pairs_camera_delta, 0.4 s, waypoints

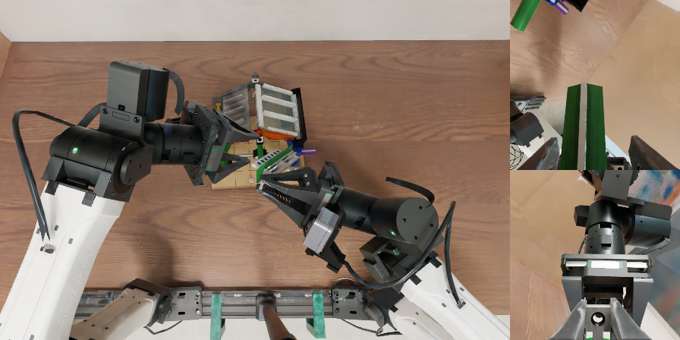R 16 21 432, -95 -28 -15, 32 -82 -49, 14. L -13 -36 488, 83 0 56, 32 -81 -48, 45. Camera 784, 0 -33 -94

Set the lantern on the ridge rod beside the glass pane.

R: position x=+3 y=-7 z=-4 rotation rx=-0.2 ry=-0.3 rz=+0.7 grip=-14 | L: position x=+0 y=+0 z=+0 grip=+1
